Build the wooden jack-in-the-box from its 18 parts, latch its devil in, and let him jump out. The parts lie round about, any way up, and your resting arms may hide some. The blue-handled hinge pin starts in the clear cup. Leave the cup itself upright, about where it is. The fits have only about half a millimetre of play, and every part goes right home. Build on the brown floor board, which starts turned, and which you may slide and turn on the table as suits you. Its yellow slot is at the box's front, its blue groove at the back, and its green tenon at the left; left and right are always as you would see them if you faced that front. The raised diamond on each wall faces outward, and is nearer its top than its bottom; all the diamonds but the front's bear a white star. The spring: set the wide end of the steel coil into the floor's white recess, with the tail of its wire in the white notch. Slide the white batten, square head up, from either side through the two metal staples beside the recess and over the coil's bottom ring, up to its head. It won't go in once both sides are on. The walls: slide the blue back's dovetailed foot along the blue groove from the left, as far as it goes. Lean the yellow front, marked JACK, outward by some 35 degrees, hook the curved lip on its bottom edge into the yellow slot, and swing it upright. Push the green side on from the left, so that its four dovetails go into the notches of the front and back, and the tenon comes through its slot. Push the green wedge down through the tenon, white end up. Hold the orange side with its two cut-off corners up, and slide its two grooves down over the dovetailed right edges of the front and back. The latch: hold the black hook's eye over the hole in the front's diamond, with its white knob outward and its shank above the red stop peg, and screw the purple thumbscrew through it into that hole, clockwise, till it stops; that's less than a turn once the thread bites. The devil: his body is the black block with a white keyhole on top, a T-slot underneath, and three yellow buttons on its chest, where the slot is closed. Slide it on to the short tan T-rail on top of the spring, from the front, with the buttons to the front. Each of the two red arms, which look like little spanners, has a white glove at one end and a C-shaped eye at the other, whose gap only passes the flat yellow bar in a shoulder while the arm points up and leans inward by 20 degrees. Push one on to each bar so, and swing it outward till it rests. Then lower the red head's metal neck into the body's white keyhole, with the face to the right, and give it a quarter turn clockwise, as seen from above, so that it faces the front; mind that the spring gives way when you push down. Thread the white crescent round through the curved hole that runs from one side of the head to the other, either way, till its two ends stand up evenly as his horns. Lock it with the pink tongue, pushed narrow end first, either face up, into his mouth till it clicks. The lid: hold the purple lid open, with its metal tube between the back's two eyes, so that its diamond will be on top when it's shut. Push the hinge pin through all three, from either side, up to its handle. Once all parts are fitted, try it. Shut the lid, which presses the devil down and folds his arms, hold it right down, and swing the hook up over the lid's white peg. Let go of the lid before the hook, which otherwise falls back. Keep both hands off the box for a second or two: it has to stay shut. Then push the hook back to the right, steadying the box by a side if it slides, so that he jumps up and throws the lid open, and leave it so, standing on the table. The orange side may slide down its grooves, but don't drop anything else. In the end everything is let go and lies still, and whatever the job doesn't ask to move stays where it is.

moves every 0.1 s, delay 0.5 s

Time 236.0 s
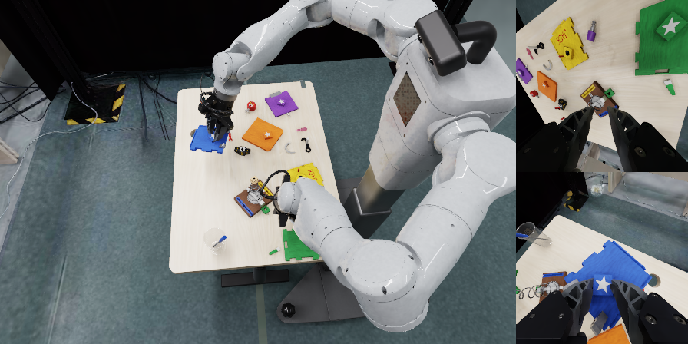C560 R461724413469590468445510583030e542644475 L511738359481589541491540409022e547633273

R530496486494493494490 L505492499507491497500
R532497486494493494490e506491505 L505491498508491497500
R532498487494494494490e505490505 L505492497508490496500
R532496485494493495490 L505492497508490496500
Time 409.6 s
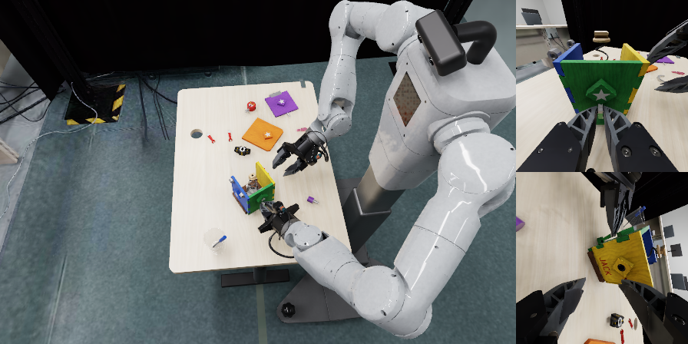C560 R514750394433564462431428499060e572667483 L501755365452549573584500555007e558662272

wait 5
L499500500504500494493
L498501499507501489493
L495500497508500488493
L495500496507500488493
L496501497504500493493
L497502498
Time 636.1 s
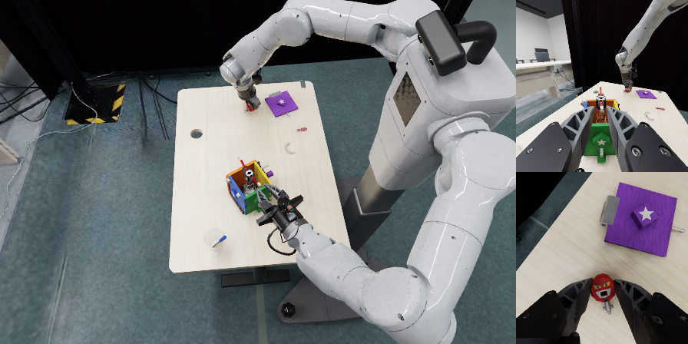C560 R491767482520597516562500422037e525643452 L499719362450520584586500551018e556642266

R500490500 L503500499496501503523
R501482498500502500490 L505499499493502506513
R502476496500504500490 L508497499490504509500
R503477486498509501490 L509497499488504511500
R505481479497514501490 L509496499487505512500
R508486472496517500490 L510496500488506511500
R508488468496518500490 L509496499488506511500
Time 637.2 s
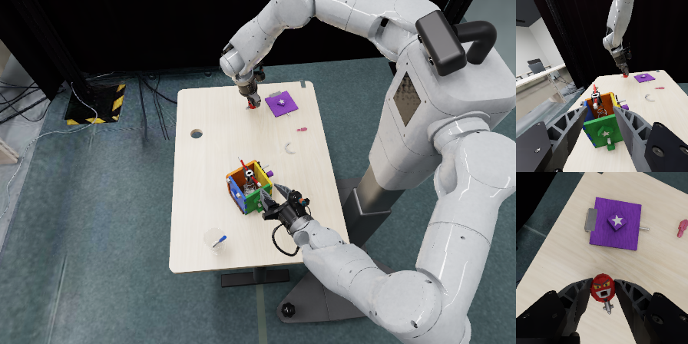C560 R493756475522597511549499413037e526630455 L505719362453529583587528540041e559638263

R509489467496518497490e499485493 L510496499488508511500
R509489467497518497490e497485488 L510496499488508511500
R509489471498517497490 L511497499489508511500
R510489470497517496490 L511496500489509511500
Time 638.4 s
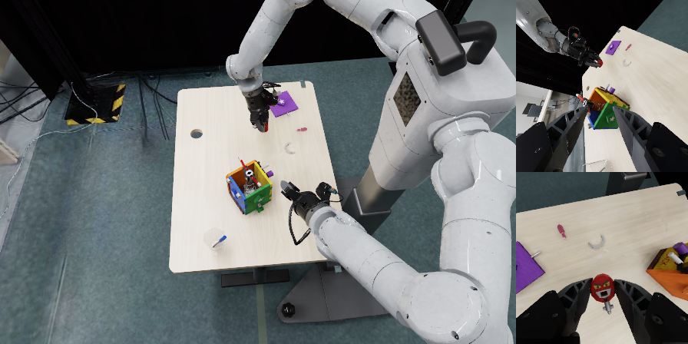C560 R503744434527593476468485407037e527614452 L518716361462552576564574482041e565625260

R509490470498516492490 L506498499493507506500
R510490470498516491490 L505499500496505504500
R509490469498516490490 L502499500498503502500
R510490468498515490490
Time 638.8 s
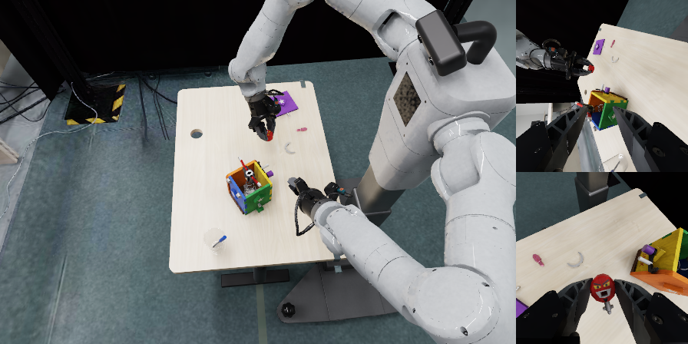C560 R507739421528589465443486419037e526611448 L522715361465559573548578460041e566621260

R509490468498515490490e500499500
R509490467498515489490e501500502
R509489467497515489490
R510489467497514489490
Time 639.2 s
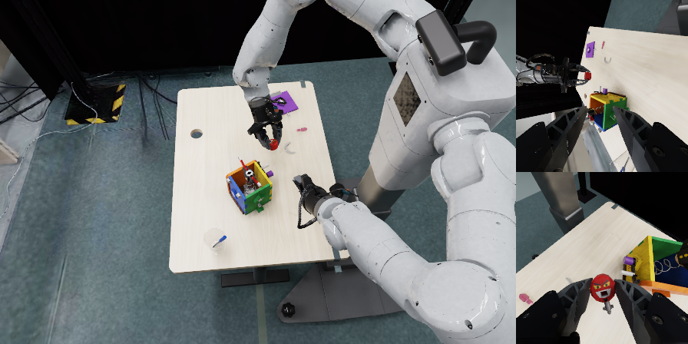C560 R511735408530584455423493436037e526609444 L525714361467562571538578450041e566617261

R510490468498514488490
R510490467498514487490
R510490469498513487490
R509492473498511489490
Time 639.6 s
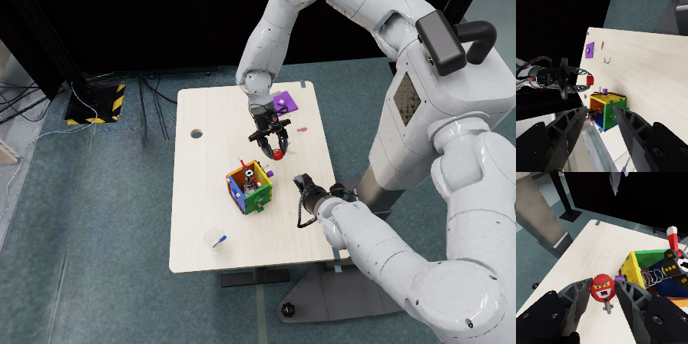C560 R514731395531578446411504455037e525608443 L525714361468562571537578449041e565617261

R506494479499508492490
R506495483499506493490
R505496486499505494490
R504497488499505494490
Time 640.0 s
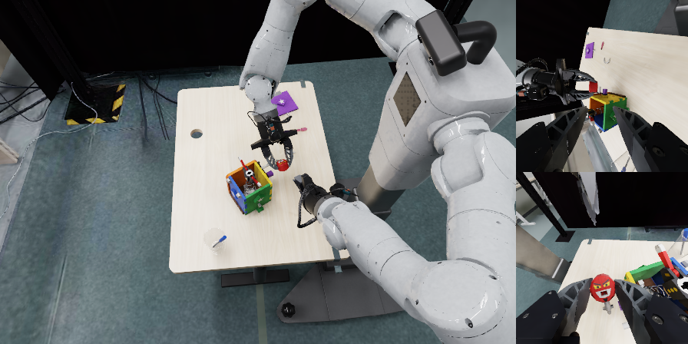C560 R518727382532571437405520475037e525609443 L525714361468562571537578449041e565617261

R503497490499504495490
R502498492499503497490
R501498494500502498490
R502499495500502498490
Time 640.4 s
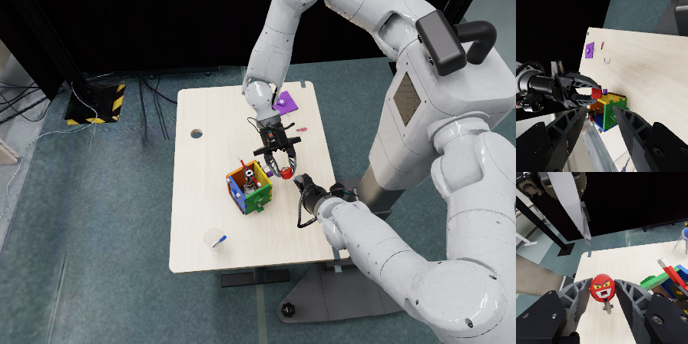C560 R520724374532566432406531486037e525610442 L525714361468562571537578449041e565617261

R502499495499502498490e500504504
R502499494499502497490
R501498495500502497490
R500498496
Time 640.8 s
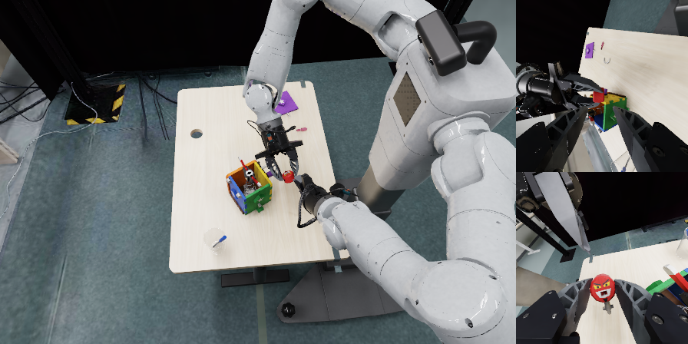C560 R521723370532564430407536490037e524611442 L525714361468562571537578449041e565617261

R500499497
hold
hold
hold
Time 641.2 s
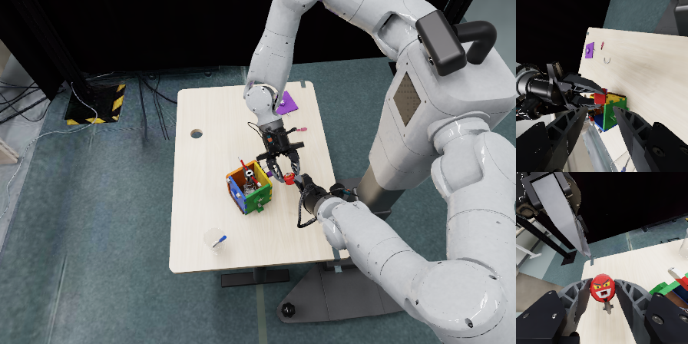C560 R522722368533562429408539492037e524612443 L525714361468562571537578449041e565617261

hold
hold
hold
hold
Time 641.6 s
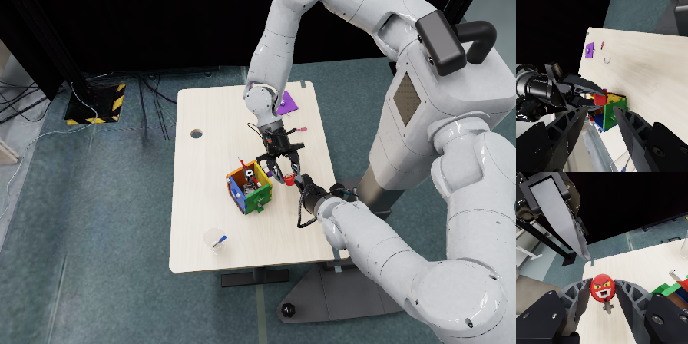C560 R522722368533562429409540493037e524612443 L525714361468562571537578449041e565617262

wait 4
L498504504501499501500
L497507508
L497510511501498501500
L495510512
L497509511502499500500
L497506506
L498505504
L497504505
L497504505
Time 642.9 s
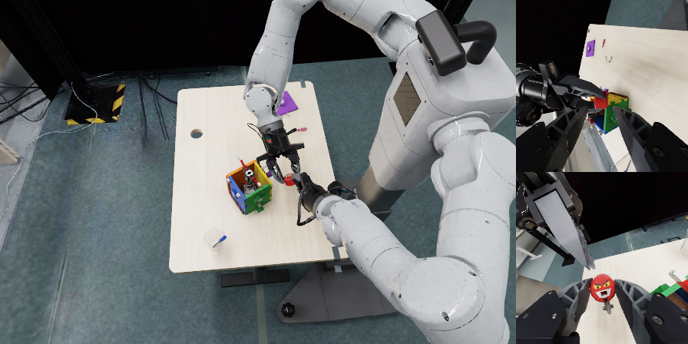C560 R522722367533562429409540493037e524612443 L524717364465561571537579451041e561620263

L497504504
L497503503
L497502503
L497502503
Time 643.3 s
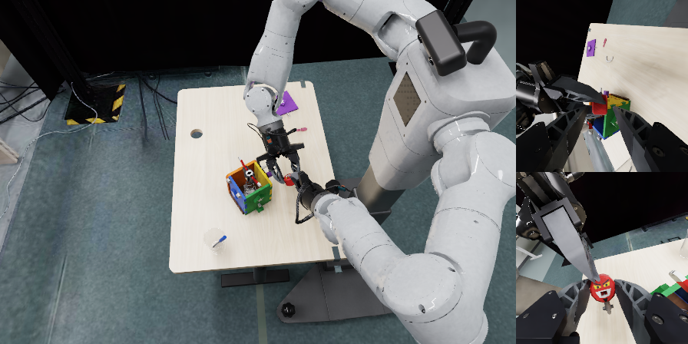C560 R522722367533562429409540493037e524612443 L523719367465560572538579452041e557623265

L498502503
L498502502500500501460
L499501500500500501460
L499500500500500500473
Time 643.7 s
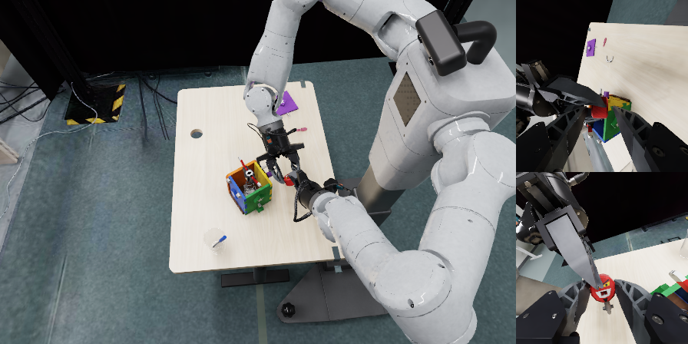C560 R522722367533562429409540493037e524612443 L522721368465560572538579452041e555624267

L499500500500500500475
L499500500500500500475
L499500500500500500475
hold
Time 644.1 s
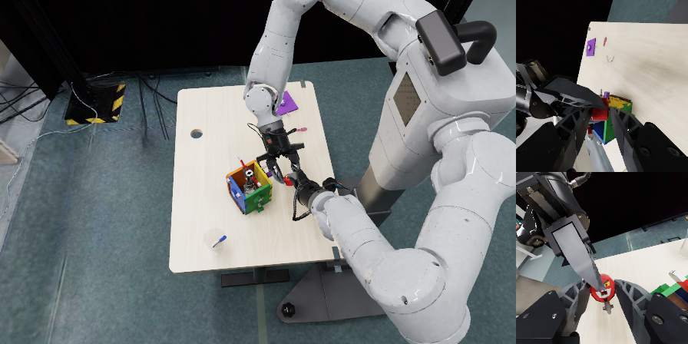C560 R522722367533562429409540493037e524612443 L522721369465560572537580452027e553625268

hold
hold
hold
R500500500499501500514
R500500500499501500510
R500500500500500500508
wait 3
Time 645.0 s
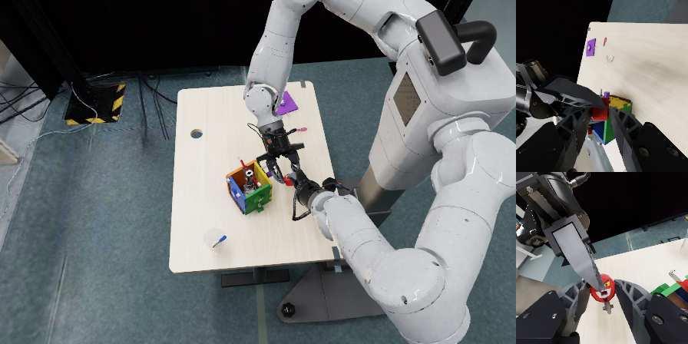C560 R522722367533562429409540493037e524612443 L522721369465560572537579452026e553625268

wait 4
L496490501
L492480503
R499498503 L486470504
R497495506 L484466505
R497494508 L484467505
R496493511 L484467505
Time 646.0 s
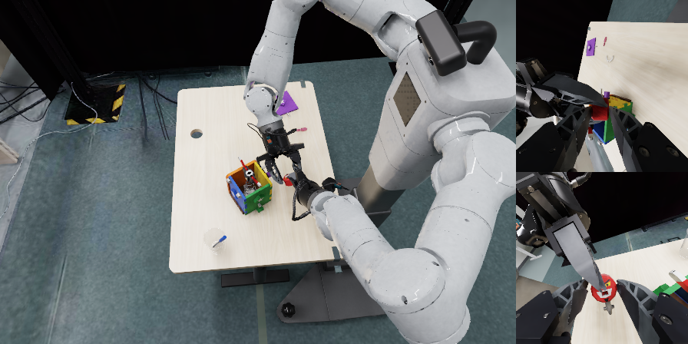C560 R522722367533562429409540493046e524612443 L521721369465560572538579452026e554624268

R495491514 L484466505
R494491514 L484467505
R494483513 L483462506
R495475513 L480456507
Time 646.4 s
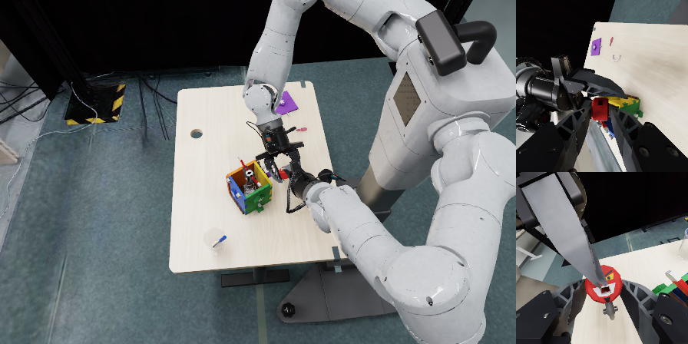C560 R521721368533562429409540493046e525611443 L517711371465560572538579452026e556618267

R495470508499501500514 L480459506
R497470503499501500514 L484468504
R499482501500501500509 L492484502
R500494501 L496493501e500493503
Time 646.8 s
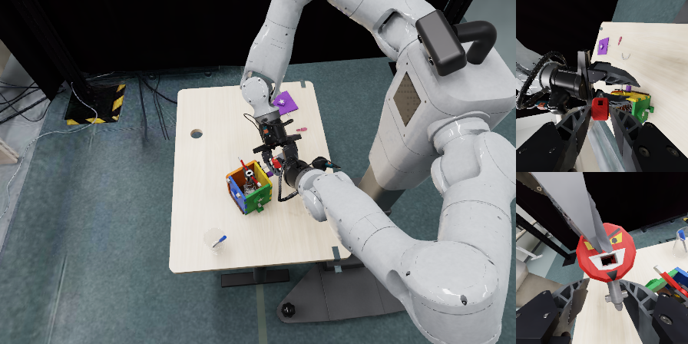C560 R520716373533562429409540493046e527608446 L511698373466561572539579452026e559612266

R501500502 Le500495503
R501501502
hold
hold
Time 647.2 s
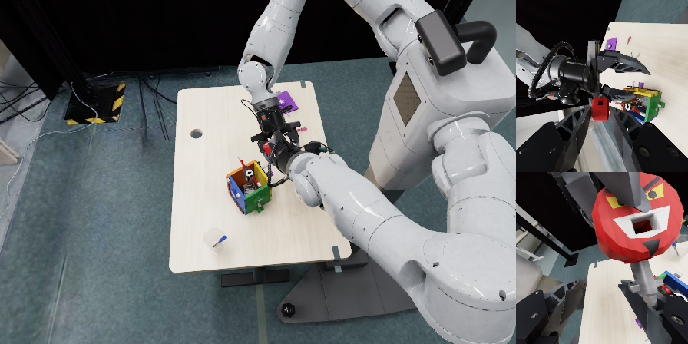C560 R518706375533562428409540493059e531601450 L505685375465560572538579452026e562606267

hold
hold
hold
R499501500e499504502
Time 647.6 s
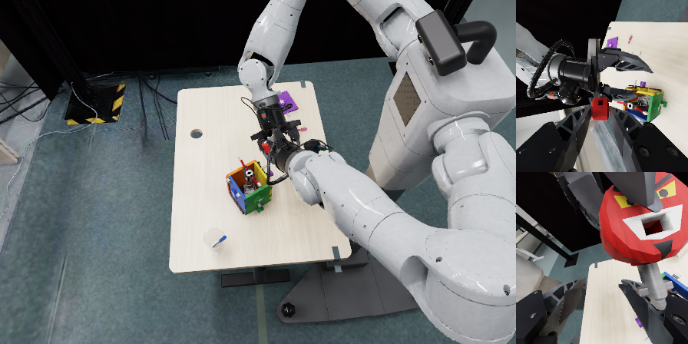C560 R518705375533562428409540493060e532600450 L505684375465560572537579452026e562605268

R496504500499501496500e496513507
R491507500499504490500e494527513
R485510503498507485500e494540520
R480511508497511482500e497548525
R477514517497515480500e502552528
R475515528497517478500e509553529
R475515538497519477500e514550528
R476515544498521478500e518543526
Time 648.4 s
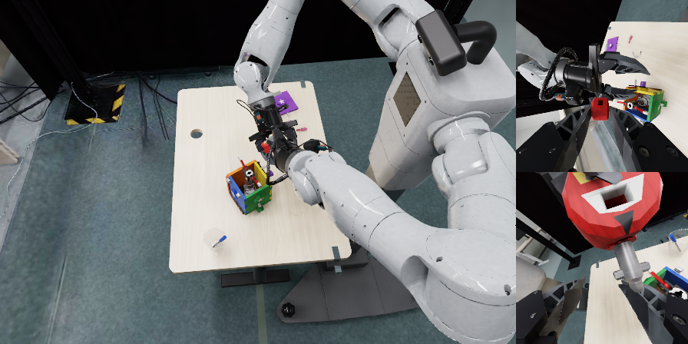C560 R516707376536558427413549496060e531607454 L505684375465560572537579452026e562605268

R481513545498520480500e520534522
R486510539498516485500e517525517
R492507525499510491500e511515510
R497503510500504497500e505506504
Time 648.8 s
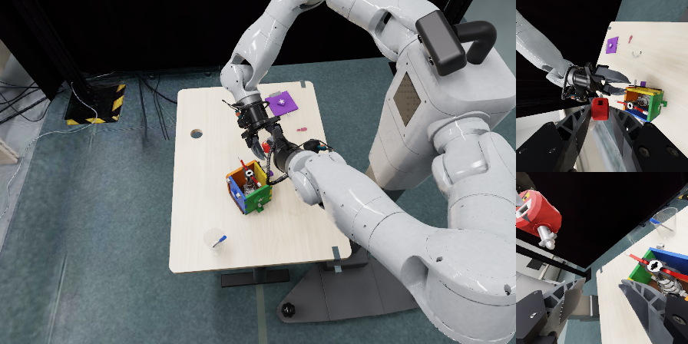C560 R508711385536545418432573510060e532626465 L505684375465560572537579452026e562605268

hold
hold
hold
hold
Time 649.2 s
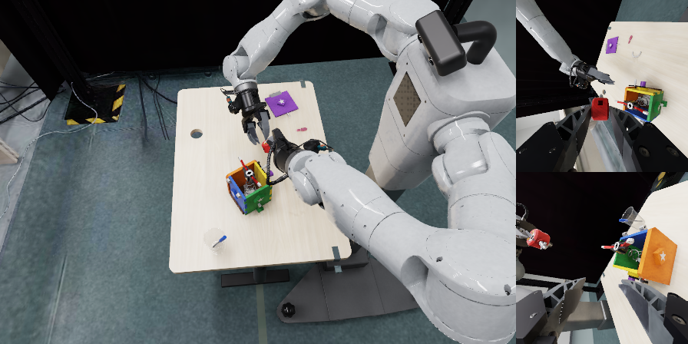C560 R501716401525535410457587522060e539639473 L505684375465560572537579452026e562605268

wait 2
L498504498498500500490e498499502
L492513495493499499490e491496508
L484524490486499498490e481492517
L477532487480499497490e473490527
L472534485476498496490e468490536
L471533487473498496490e465491544
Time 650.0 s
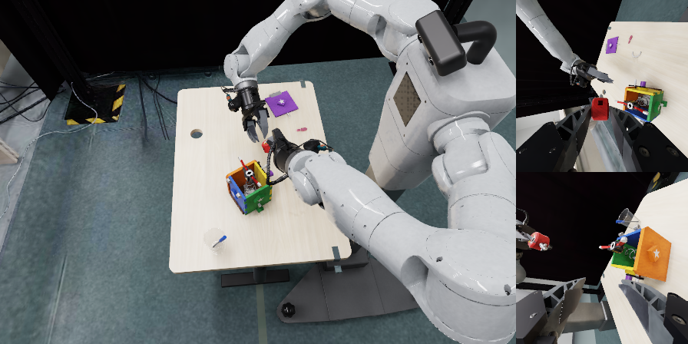C560 R500716403524535409458588523060e540640474 L505684375465560572537579452026e561605268

L472528492473498496490e464494551
L476523500474497496490e466498556
L481518507475497497490e470502559
L489513516478498496490e475505560
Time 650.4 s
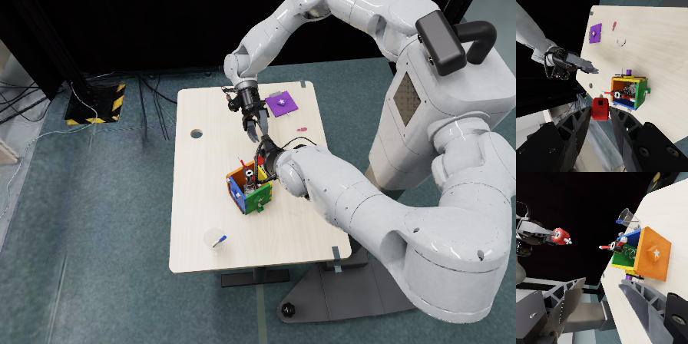C560 R500716403524535409458588523060e540640474 L498695370467576555541564436026e554602277

L498509522482497496490e481507557
L503506524485497497490e487509551
L509504524488498496490e492509544
L509503521492498497490e495508533
